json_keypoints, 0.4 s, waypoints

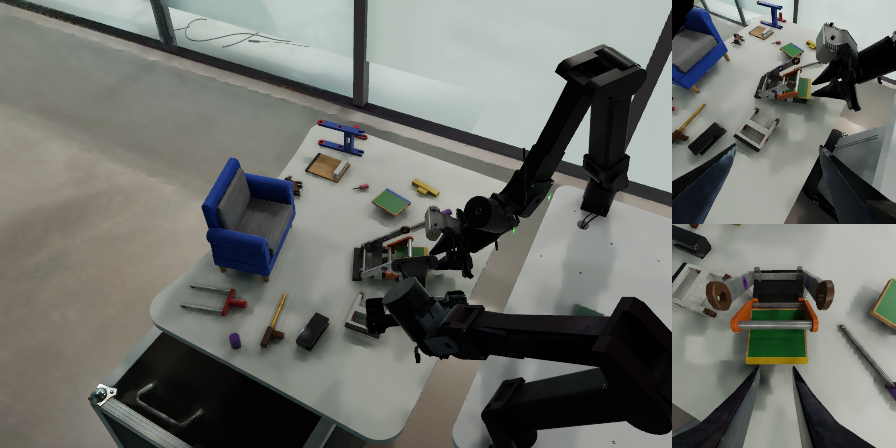R 253 -26 33, 59 27 -76, 41 -91 -1, 37. L 237 166 131, 43 -63 -65, -83 -56 0, 93. Camera 58 757 1024, 32 -58 -75, -88 -48 0
{"right": {"points": [182.4, -58.4, 124.3, 241.7, 0.2, 33.5, 265.0, -51.7, 33.0]}, "left": {"points": [185.0, 241.7, 208.4, 189.9, 134.0, 131.0, 283.3, 197.9, 130.8]}}

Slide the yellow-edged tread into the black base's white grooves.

{"right": {"points": [195.9, -52.3, 124.0, 253.8, 5.4, 31.8, 277.4, -45.1, 31.9]}, "left": {"points": [185.0, 241.7, 208.4, 189.7, 133.9, 131.0, 283.7, 198.0, 130.9]}}
